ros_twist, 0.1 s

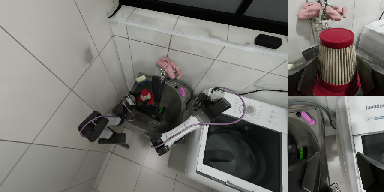R 170 -403 272, 72 -40 -57, -47 -88 2, 75. L 260 -26 216, 55 -77 31, -81 -58 0, 73. Camera -128 -37 970, 46 2 -89, 1 -100 -2

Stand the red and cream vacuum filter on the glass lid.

right_twist: {linear: {x: 0.039, y: 0.065, z: 0.011}, angular: {x: -0.01, y: 0.00, z: 0.39}}
right_gripper: {position: 0.075}
left_twist: {linear: {x: -0.004, y: -0.099, z: -0.008}, angular: {x: 0.05, y: 0.03, z: -0.22}}
left_gripper: {position: 0.040}
